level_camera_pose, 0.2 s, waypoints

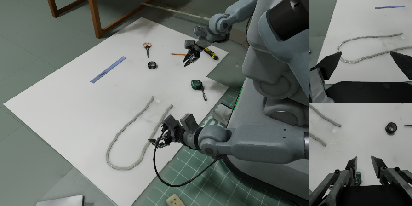R 176 889 1080, -46 88 8, -7 -13 99, 34. L 11 836 576, -61 60 52, 65 0 76, 101. Camera 1064, 0 75 66, 100 0 0
R544722520454588508493487599034 L503709394439560552565500576101

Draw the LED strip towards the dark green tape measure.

R540724518458590508488485598033
